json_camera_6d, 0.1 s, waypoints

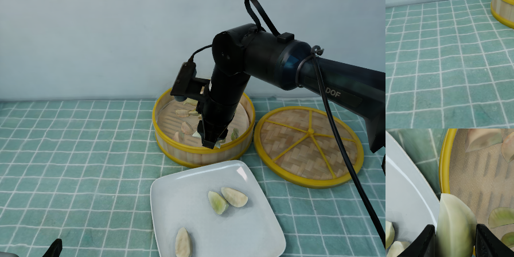R 34 11 557, -14 56 82, 27 -77 58, 29. L -255 171 402, 8 -39 92, 99 12 -3, 99. Camera 538, -3 -69 -72
{"right": {"position": [0.034, 0.011, 0.557], "rotation": [-0.953, -0.301, 0.041, 0.269, -0.772, 0.576], "gripper": 0.029}, "left": {"position": [-0.255, 0.171, 0.402], "rotation": [0.100, -0.913, -0.397, 0.992, 0.123, -0.034], "gripper": 0.099}}

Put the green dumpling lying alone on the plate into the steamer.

{"right": {"position": [0.032, -0.015, 0.587], "rotation": [-0.859, -0.497, 0.123, 0.484, -0.710, 0.512], "gripper": 0.024}, "left": {"position": [-0.255, 0.171, 0.402], "rotation": [0.100, -0.913, -0.397, 0.992, 0.123, -0.034], "gripper": 0.099}}
